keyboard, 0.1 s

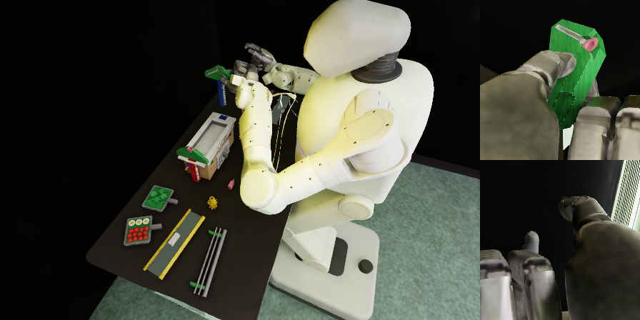R 39 554 1151, -82 -51 -26, 37 -13 -92, 37, tips -34 -73 201, -30 -116 201, -15 -76 100, 4 -80 92, 22 -87 79. L -58 514 873, -86 0 51, 51 -13 85, 14, tips -30 92 191, -30 114 191, -12 79 98, 5 80 91, 24 86 80. Camera 863, 0 76 65, 100 0 0

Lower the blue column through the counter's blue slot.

R> z3 L> d1 f2 s1 x14
